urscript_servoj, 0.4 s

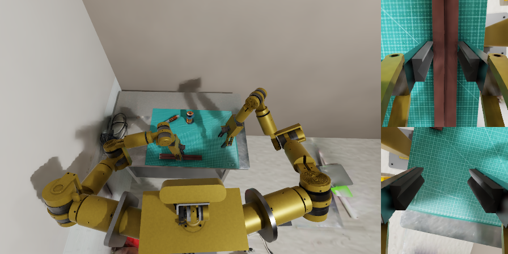R joints -39 67 72 -91 54 125 -50, 417 -201 153, -4 25 -97, 99 13 0, 61. L joints 24 90 -16 -72 -65 86 12, 381 44 27, -2 -21 -98, -100 8 0, 34. Camera -123 11 1252, 51 -2 -86, -4 -100 0
servoj([-0.6848, 1.1719, 1.2540, -1.5892, 0.9444, 2.1743, -0.8707]) # right
rq_move(85) # right
servoj([0.4249, 1.5743, -0.2761, -1.2561, -1.1278, 1.4941, 0.2078]) # left
rq_move(160) # left

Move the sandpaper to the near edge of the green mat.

rq_move(80) # right
servoj([0.4363, 1.5703, -0.2714, -1.2533, -1.1203, 1.4804, 0.2130]) # left
rq_move(191) # left
